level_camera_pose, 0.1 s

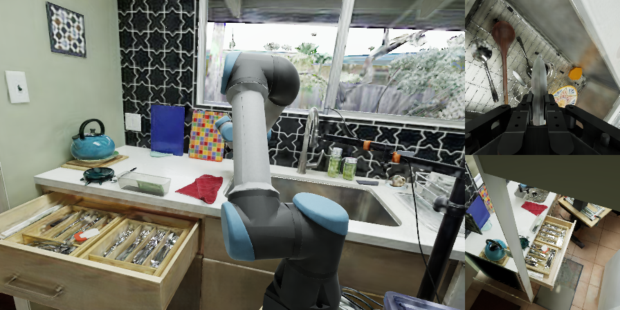R 129 395 1136, 58 81 4, 74 -55 38, 12. Camera 703, 2 27 96, 100 -7 0
R532599534558581504574445538012

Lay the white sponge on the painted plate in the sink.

R566618533570571495571432518000
